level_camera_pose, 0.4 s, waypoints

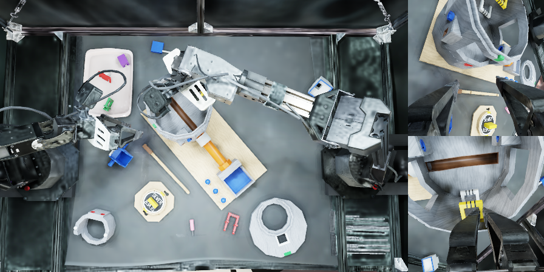R -19 693 195, -2 100 4, -59 -4 81, 3. L -172 696 86, 72 67 17, 67 -62 -41, 53. Camera 846, 2 99 10, 100 -2 0
R495673299498600504441496581003 L457674271572567517567438459053

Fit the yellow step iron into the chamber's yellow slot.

R495675298493599509440489579000 L457674271573567517567438459053
